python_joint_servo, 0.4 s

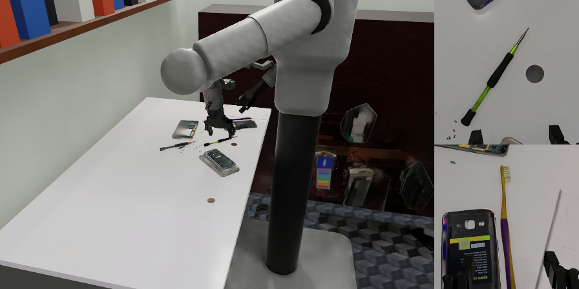R joints 47 85 -128 -129 55 -17 -39, 221 -238 65, 66 26 -70, 36 -93 -1, 68. L joints -68 37 104 -116 -43 51 -19, 242 10 63, -6 -36 -93, -99 13 1, 65. Camera 4 1042 616, 21 -85 -49, -97 -24 1
right.servo_j([0.823, 1.482, -2.240, -2.244, 0.965, -0.301, -0.678])
right.gripper.move(0.068)
left.servo_j([-1.181, 0.653, 1.823, -2.024, -0.751, 0.895, -0.340])
left.gripper.move(0.065)

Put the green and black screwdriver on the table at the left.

left.servo_j([-1.418, 0.336, 2.004, -1.727, -0.508, 0.487, -0.795])
left.gripper.move(0.066)
